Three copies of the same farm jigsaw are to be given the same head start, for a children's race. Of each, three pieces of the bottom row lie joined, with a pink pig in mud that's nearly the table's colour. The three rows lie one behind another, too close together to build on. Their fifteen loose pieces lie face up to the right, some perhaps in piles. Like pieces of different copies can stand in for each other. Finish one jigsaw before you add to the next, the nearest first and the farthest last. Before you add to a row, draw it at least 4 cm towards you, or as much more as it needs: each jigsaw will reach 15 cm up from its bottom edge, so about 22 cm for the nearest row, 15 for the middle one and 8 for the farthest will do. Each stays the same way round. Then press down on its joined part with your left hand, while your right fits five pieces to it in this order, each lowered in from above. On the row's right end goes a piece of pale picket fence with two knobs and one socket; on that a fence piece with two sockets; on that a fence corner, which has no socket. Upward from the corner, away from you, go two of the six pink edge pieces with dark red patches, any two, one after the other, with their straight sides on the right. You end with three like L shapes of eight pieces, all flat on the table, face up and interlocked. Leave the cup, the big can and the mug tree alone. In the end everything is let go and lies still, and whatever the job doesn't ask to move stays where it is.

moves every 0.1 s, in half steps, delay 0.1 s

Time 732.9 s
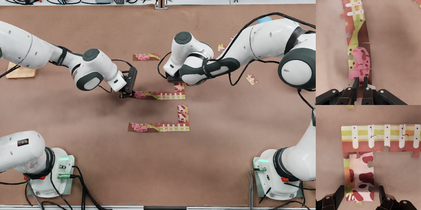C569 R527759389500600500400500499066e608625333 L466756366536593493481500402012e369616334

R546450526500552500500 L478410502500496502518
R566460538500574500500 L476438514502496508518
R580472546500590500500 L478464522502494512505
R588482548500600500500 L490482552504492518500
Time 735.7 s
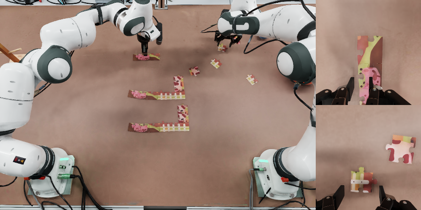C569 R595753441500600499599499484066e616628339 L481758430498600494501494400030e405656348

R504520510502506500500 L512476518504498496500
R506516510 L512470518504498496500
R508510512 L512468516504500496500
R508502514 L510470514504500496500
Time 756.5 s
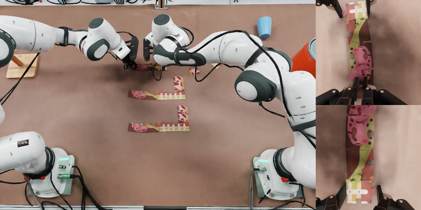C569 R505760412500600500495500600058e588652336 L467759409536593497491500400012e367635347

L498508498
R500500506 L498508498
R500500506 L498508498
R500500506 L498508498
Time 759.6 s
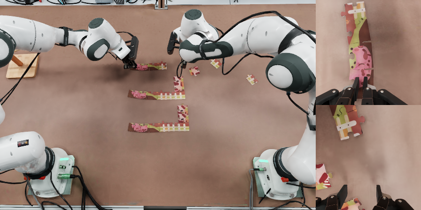C569 R540754411500600499524501597056e605627333 L467759410537593497491500400012e367635347

R696482423502550500500 L498508498
R692482425502550500500 L498508498
R690482425502548500500 L498508498
R688480427502548500500 L498508498
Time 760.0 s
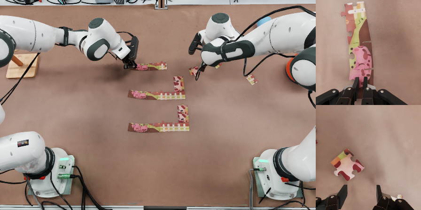C569 R567754405500600498545501589056e615615327 L467759410537593497491500400012e367635347

R684480429504550500500 L498508498
R682480429504550500500 L498508498
R680482429504550500500 L498508498
R678482429504550500500 L498508498
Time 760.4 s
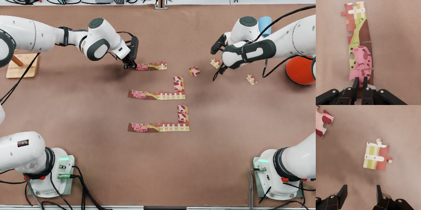C569 R594754400500600498563501577056e624608321 L467759410537593497491500400012e367635347

R674482429504550500500 L498508498
R656486434504544500500 L498508498
R636488438504540500500 L498508498
R596496448504530500500 L498508498
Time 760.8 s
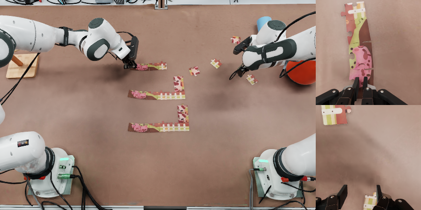C569 R619754395500600498579501562056e631604316 L467759410537593497491500400012e367635347

R564504454504522500500 L498508498
R532510462504514502500 L498508498
R512512468504510502500 L498508498
R504512472504508502500 L498508498
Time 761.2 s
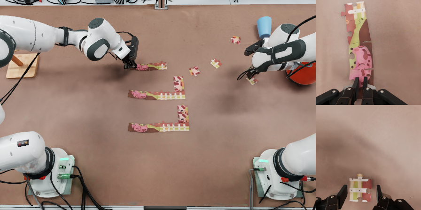C569 R630755392500600498584501554056e634603315 L467759410537593497491500400012e367635347

R504510476504506500500 L498508498
R504508476504506500500 L498508498
R504506478 L498508498
R504504478 L498508498
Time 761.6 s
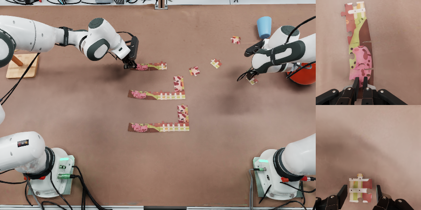C569 R630756392500600499584501554056e634603316 L467759410537593497491500400012e367635347

R504502478 L498508498
R504502478 L498508498
R504500478 L498508498
R502496482 L498508498
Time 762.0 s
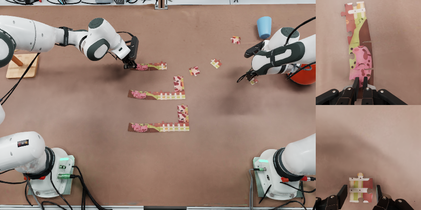C569 R630757390500600499585500553056e634603316 L467759410537593497491500400012e367635347

R502492490 L498508498
R502488496 L498508498
R502488500 L498508498
R500490500 L498508498
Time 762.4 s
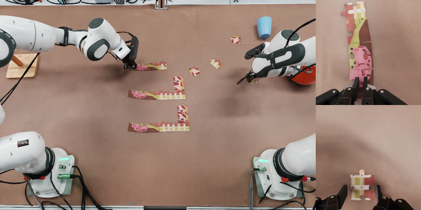C569 R630757389500600500586500551056e634602315 L467759410537593497491500400012e367635347

R500496498 L498508498
L498508498
R498504498 L498508498
L498508498
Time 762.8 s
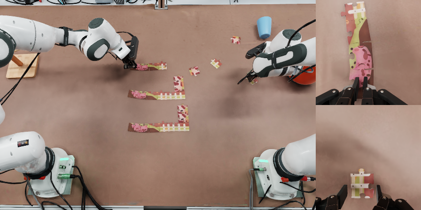C569 R630756389500600501586499551056e635602314 L467759410537593497491500400012e367635347

L498508498
L498508498
L498508498
L498508498
L498508498
L498508498
R502502504 L498508498
R502502504 L498508498
R502506504 L498508498
R502510504 L498508498
R500514504 L498508498
R500518504 L498508498
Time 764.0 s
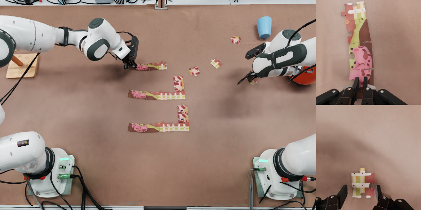C569 R630757388500600500586500551056e635602314 L467759410537593497491500400012e367635347

R500518506 L498508498
R500518508 L498508498
R500514512 L498508498
R500512514 L498508498
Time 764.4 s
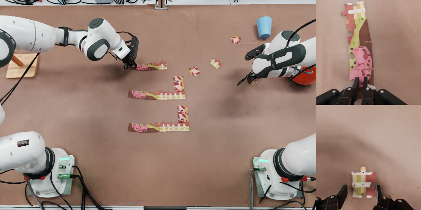C569 R630758387500600499586501551056e634602315 L467759410537593497491500400012e367635347

R500510514 L498508498
R500510514 L498508498
R500508514 L498508498
R500508514 L498508498
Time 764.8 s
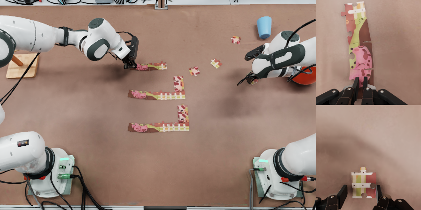C569 R630759387500600499586500551056e634603315 L467759410537593497491500400012e367635347

R500508512 L498508498
R500506508 L498508498
R500504504 L498508498
L498508498
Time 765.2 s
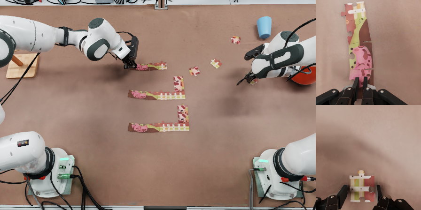C569 R630760389500600500586500551056e634603316 L467759410537593497491500400012e367635347

L498508498
L498508498
L498508498
L498508498
L498508498
L498508498
L498508498
L498508498
R500496498500498500477 L498508498
R500496498500498500477 L498508498
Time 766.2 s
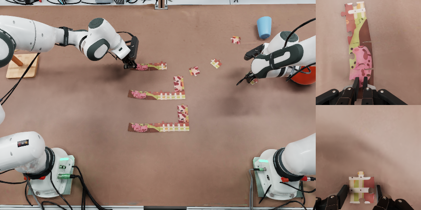C569 R630760389500600500586500551055e634604317 L467759410537593497491500400012e367635347

R502496498500498500478 L498508498
R502498498500498500489 L498508498
R502498498498500500489 L498508498
R502498498498498500489 L498508498
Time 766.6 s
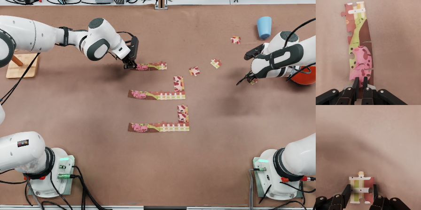C569 R630760389500600500586500551044e634604317 L467759410537593497491500400012e367635347

L498508498
L498508498
L498508498
L498508498
L498508498
L498508498
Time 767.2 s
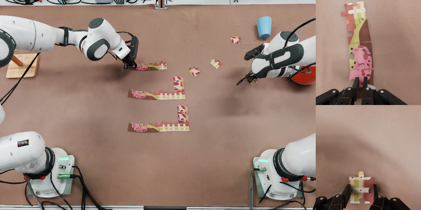C569 R630760389500600499586500552044e635604317 L467759410537593497491500400012e367635347

L498508498
L498508498
L498508498
L498508498
L498508498
L498508498
L498508498
L498508498
L498508498
L498508498
L498508498
R500494498 L498508498
R500486498 L498508498
R488476500502498500490 L498508498
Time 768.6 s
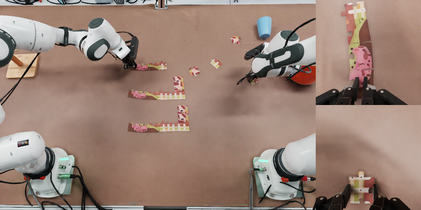C569 R630759389500600499585500552044e635603316 L467759410537593497491500400012e367635347

R476466504502494500490 L498508498
R442466508502486500490 L498508498
R412468512500476500490 L498508498
R374480520500466498490 L498508496
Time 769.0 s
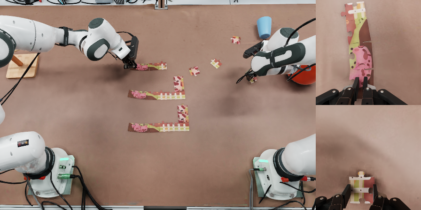C569 R626755390499600500583501555044e634602314 L467759410537593497491500400012e367635347

R344490528500458498490 L498508498
R328500535500456498490 L498508498
R320510539500454500490 L498508496
R320520543498454500490 L498508496
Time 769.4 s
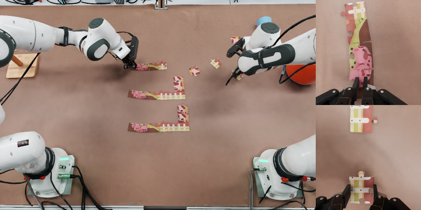C569 R604750392500600500569500572044e629602313 L467759410537593497491500400012e367635347

R322528547498454498490 L498508496
R322532549498454498490 L498508496
R320534551498452498490 L498508496
R318534551498452500490 L498508498
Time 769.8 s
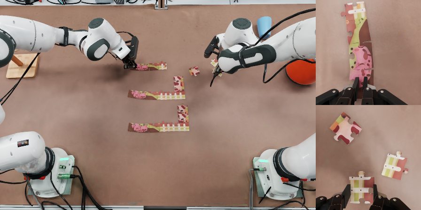C569 R577749397500600500550500587044e621606318 L467759410537593497491500400012e367635347

R316534551498452500490 L498508496
R314534551498452500490 L498508496
R312534551498452500490 L498508496
R316534549498454498490 L498508496
